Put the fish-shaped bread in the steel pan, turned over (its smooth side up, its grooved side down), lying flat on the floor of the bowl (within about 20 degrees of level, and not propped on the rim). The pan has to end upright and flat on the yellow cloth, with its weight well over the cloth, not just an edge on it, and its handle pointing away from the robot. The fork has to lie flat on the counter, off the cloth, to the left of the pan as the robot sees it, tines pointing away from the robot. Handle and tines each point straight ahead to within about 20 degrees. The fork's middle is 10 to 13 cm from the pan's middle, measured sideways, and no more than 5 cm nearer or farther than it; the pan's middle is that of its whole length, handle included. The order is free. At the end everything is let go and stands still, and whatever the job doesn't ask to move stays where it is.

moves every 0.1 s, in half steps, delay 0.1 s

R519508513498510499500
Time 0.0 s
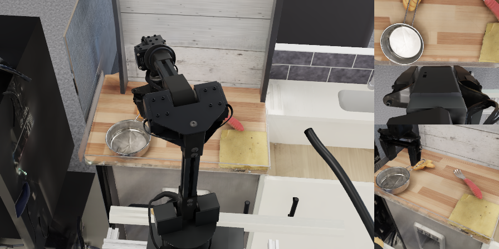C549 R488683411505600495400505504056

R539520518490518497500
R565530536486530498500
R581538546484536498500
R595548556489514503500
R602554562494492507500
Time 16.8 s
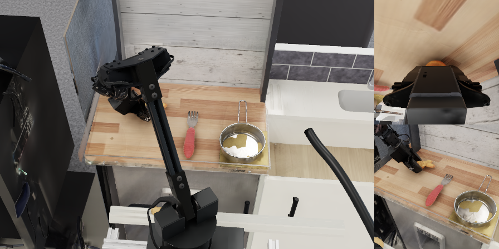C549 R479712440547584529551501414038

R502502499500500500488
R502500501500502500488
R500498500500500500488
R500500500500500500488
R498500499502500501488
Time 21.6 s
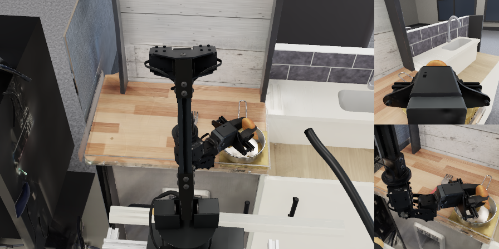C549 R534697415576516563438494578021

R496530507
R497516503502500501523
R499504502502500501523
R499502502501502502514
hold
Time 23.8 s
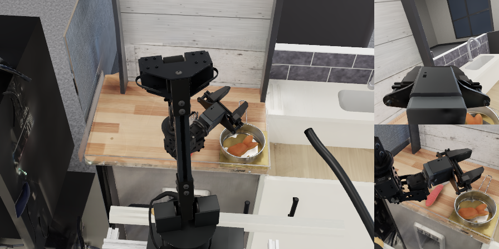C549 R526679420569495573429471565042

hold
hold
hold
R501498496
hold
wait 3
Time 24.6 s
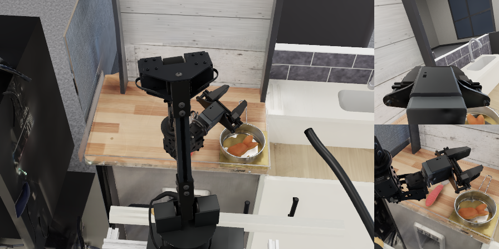C549 R525679420568495573429470564042

hold
hold
hold
hold
hold
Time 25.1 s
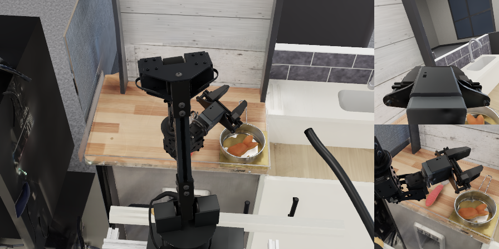C549 R526678420568495573429470564042

hold
hold
hold
hold
hold
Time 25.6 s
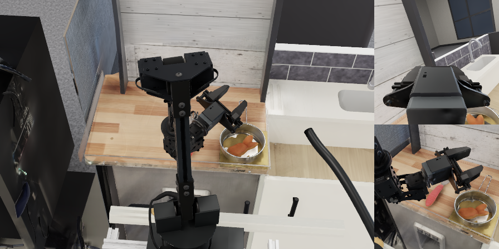C549 R526678420568495573429471564042

done
